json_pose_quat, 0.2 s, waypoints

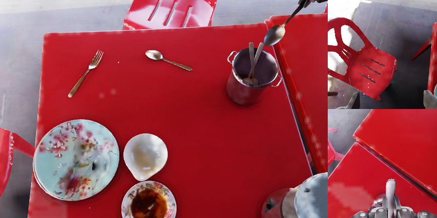R 434 -561 302, 6 -14 -99, -92 -39 0, 12. L 373 439 430, 47 -1 -88, 0 -100 1, 88. Camera 1 -5 875, 42 -19 -89, -35 -93 4
{"right": {"position": [0.434, -0.561, 0.302], "rotation": [0.042, 0.830, -0.552, 0.066], "gripper": 0.012}, "left": {"position": [0.373, 0.439, 0.430], "rotation": [0.003, 0.970, 0.000, 0.242], "gripper": 0.088}}

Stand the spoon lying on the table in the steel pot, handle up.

{"right": {"position": [0.432, -0.554, 0.293], "rotation": [0.058, 0.829, -0.550, 0.089], "gripper": 0.000}}
